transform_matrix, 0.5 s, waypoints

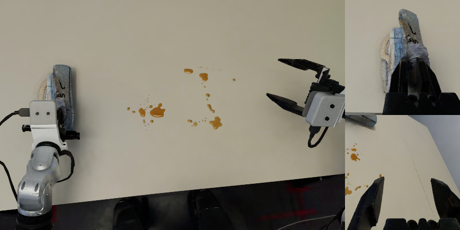R 334 -188 287, 53 78 -33, 76 -27 60, 60. L 364 262 91, 86 3 -51, -1 -100 -9, 9. Camera 96 14 905, 28 -2 -96, -6 -100 0
right matrix: -0.376 0.758 0.533 0.334 0.566 -0.268 0.780 -0.188 0.734 0.595 -0.328 0.287; gripper: 0.060
left matrix: 0.512 -0.015 0.859 0.364 -0.083 -0.996 0.033 0.262 0.855 -0.088 -0.511 0.091; gripper: 0.009

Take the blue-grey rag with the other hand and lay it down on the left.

right matrix: -0.376 0.758 0.533 0.334 0.566 -0.267 0.780 -0.188 0.733 0.595 -0.329 0.287
left matrix: 0.514 -0.101 0.852 0.365 -0.527 -0.821 0.220 0.229 0.677 -0.562 -0.475 0.079; gripper: 0.000
